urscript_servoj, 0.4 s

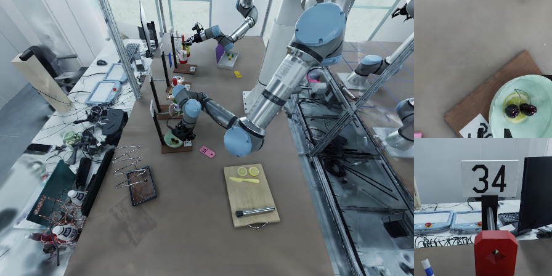R joints 43 -85 103 -44 58 62, 644 -446 244, 90 -10 -42, -11 -99 0, 17. L joints -55 -122 -86 70 118 65, 552 463 112, 24 -11 -96, 84 -47 27, 25. Camera 403 1107 996, 1 -59 -80, -100 -4 2
servoj([0.7506, -1.4914, 1.8017, -0.7601, 1.0197, 1.0815]) # right
rq_move(206) # right
servoj([-0.9586, -2.1264, -1.4949, 1.2192, 2.0647, 1.1375]) # left
rq_move(182) # left

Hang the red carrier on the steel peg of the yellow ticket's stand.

servoj([0.7600, -1.4778, 1.7868, -0.7547, 1.0282, 1.0775]) # right
rq_move(253) # right
rq_move(179) # left
